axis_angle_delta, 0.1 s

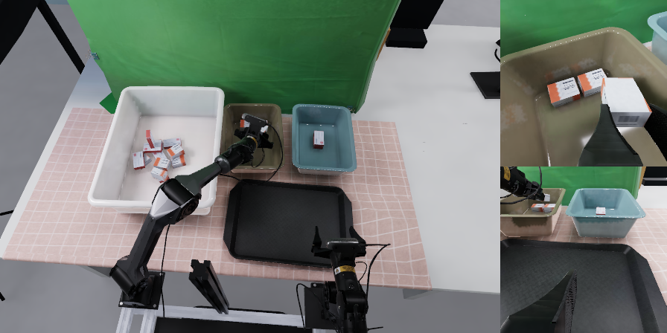R 172 -286 139, 95 5 -31, 6 -100 1, 100. L 548 -42 104, 79 -23 -57, -32 -95 -6, 37. Camera -142 -46 1029, 51 3 -86, 6 -100 1

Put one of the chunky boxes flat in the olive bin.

left position: 0.4 -0.3 -1.2; rotation: 0.01 -0.94 0.35 1.4; gripper: 2.0
